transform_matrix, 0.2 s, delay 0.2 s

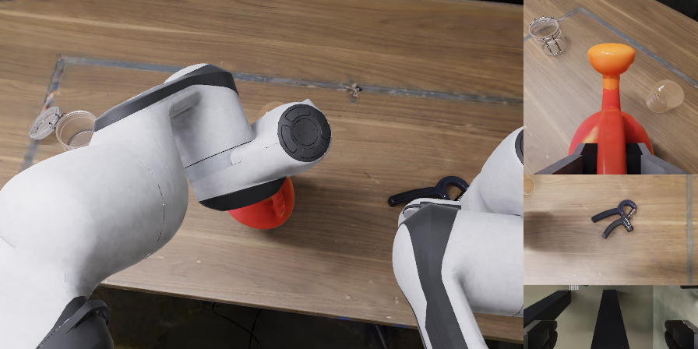R 332 -250 325, 1 -2 -100, 0 -100 2, 78. L 481 57 215, 31 27 -91, 69 -73 2, 17. Camera 25 -15 1135, 42 5 -91, 13 -99 0
right matrix: 1.000 -0.003 0.014 0.332 -0.002 -1.000 -0.017 -0.250 0.014 0.017 -1.000 0.325; gripper: 0.078
left matrix: 0.659 0.686 0.309 0.481 0.631 -0.727 0.269 0.057 0.409 0.017 -0.912 0.215; gripper: 0.017

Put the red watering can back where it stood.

left matrix: 0.662 0.689 0.297 0.489 0.631 -0.725 0.276 0.032 0.406 0.004 -0.914 0.159; gripper: 0.011
